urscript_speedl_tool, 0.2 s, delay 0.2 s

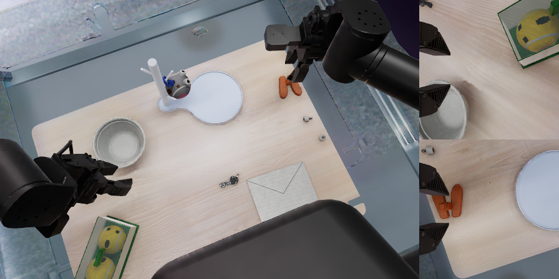R 230 812 412, -6 100 4, -7 -4 100, 43. L -222 780 105, 24 95 18, -77 7 64, 45. Camera 904, 0 97 25, 100 0 0

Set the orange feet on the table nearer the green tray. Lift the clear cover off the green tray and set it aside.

speedl(in_tool([-0.003, -0.006, 0.007, 0.05, -0.07, -0.12]), a=5) # right
rq_move(155) # right
speedl(in_tool([0.068, -0.027, -0.028, -0.09, 0.11, -0.18]), a=5) # left
rq_move(150) # left
